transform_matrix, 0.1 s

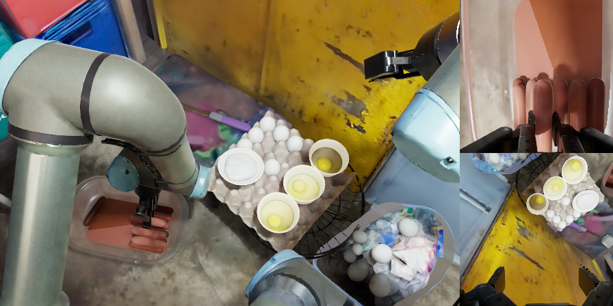R 371 -264 727, 48 -1 -88, -2 100 -2, 87. L 386 219 69, -43 10 -90, 86 -24 -44, 21. Camera -17 16 1232, 46 -3 -89, -4 -100 1
right matrix: -0.879 -0.023 0.476 0.371 -0.029 1.000 -0.007 -0.264 -0.475 -0.020 -0.880 0.727; gripper: 0.087
left matrix: 0.261 0.864 -0.431 0.386 0.965 -0.240 0.104 0.219 -0.014 -0.443 -0.896 0.069; gripper: 0.021

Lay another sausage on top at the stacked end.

left matrix: 0.234 0.865 -0.443 0.385 0.972 -0.208 0.106 0.215 0.000 -0.456 -0.890 0.068; gripper: 0.020
